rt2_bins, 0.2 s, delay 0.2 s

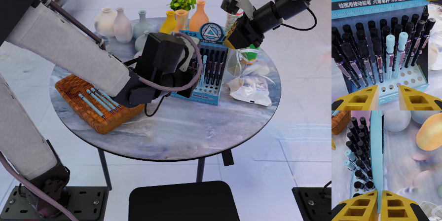R 368 -88 175, 27 66 -70, 95 -30 8, 1. L 302 17 119, 77 -49 -41, -53 -85 0, 19. Camera -202 71 493, 70 1 -71, 1 -100 -1

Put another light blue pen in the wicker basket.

0 128 128 128 128 128 128 255 128 128 129 128 128 128 207
